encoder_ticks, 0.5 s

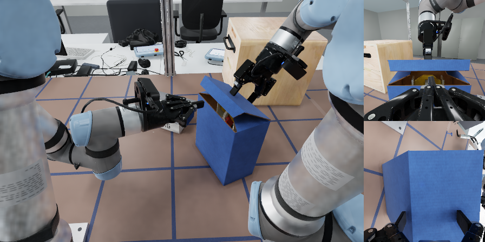R joints 72 -101 112 -77 -63 -224, 361 -220 267, -21 56 -80, -29 75 59, 88. L joints -107 -109 -144 66 38 5, 310 -87 291, 36 -93 -7, -93 -36 -1, 0. Camera -168 -14 644, 76 -4 -65, -5 -100 -1
2871,894,3322,1177,1335,-499,88,826,813,411,2799,2484,2103,0

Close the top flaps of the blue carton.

2870,899,3338,1170,1347,-507,89,810,806,425,2794,2500,2098,0
